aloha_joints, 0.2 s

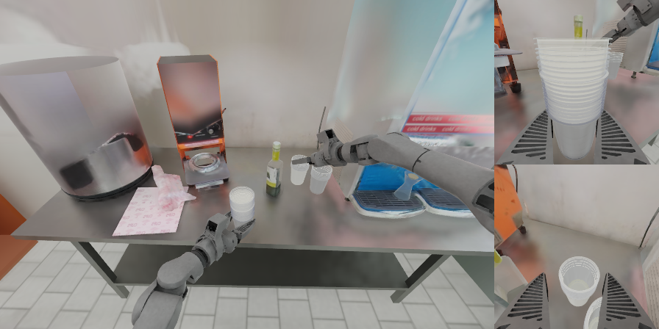R joints 6 -48 -61 -72 65 -33 3, 809 -230 163, 73 29 -61, 38 -93 1, 104. L joints 72 6 7 -109 4 13 -22, 553 48 74, 82 -48 -31, -50 -87 0, 81. Base. Camera 57 27 679, 81 1 -59, 0 -100 -1
[1.254, 0.100, 0.116, -1.897, 0.067, 0.223, -0.390, 0.68, 0.096, -0.832, -1.059, -1.262, 1.141, -0.576, 0.054, 0.87, 0.000, 0.000, 0.000]

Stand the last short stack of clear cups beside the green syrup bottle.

[1.254, 0.100, 0.116, -1.897, 0.067, 0.223, -0.390, 0.62, 0.083, -0.872, -1.047, -1.327, 1.164, -0.590, 0.042, 0.93, 0.000, 0.000, 0.000]
